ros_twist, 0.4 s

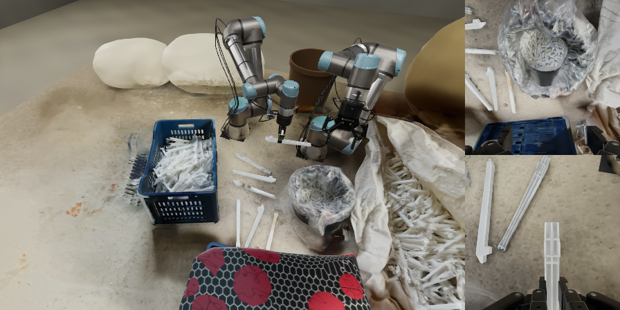R 146 53 156, 5 0 -100, -98 -19 -5, 17. L 377 298 407, 47 0 -88, 0 100 1, 87. Camera 1148 168 1066, -64 -25 -72, -36 93 0

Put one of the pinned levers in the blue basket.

right_twist: {linear: {x: 0.115, y: -0.044, z: 0.047}, angular: {x: 0.01, y: 0.02, z: -0.40}}
right_gripper: {position: 0.000}
left_twist: {linear: {x: 0.000, y: 0.000, z: 0.000}, angular: {x: 0.00, y: 0.00, z: 0.00}}
left_gripper: {position: 0.087}
